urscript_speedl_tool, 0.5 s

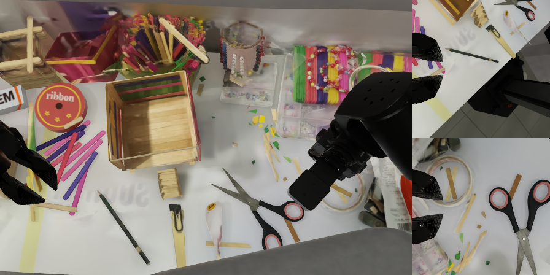R 228 851 190, 4 100 3, -73 0 68, 23. L -273 765 124, 37 87 -34, -69 0 -73, 21. Camera 897, 0 96 28, 100 0 0

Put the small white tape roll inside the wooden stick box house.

speedl(in_tool([0.007, -0.006, 0.055, -0.01, -0.01, 0.00]), a=5) # right
rq_move(222) # right
speedl(in_tool([0.000, 0.000, 0.000, 0.00, 0.00, 0.00]), a=5) # left
rq_move(194) # left
